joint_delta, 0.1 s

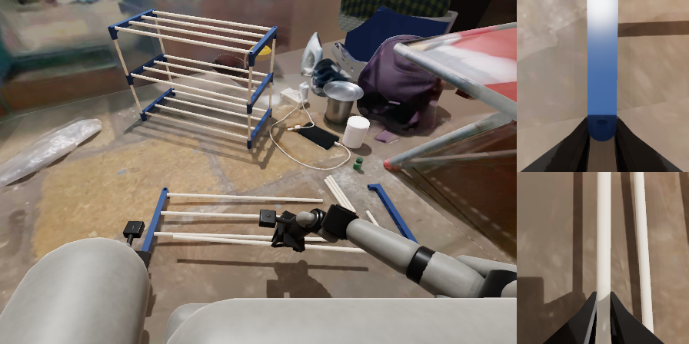R joints -10 29 -45 -96 -19 27 -49, 430 6 73, 3 53 -85, 100 -6 0, 10. L joints 26 34 16 -110 13 57 -16, 380 391 35, 38 4 -93, -1 -100 -5, 19. Torso joints 11. Base. Camera 65 60 747, 69 -1 -72, 0 -100 1

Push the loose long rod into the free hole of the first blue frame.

R487454474550464464477490 L496503506509506498481481 B500500500
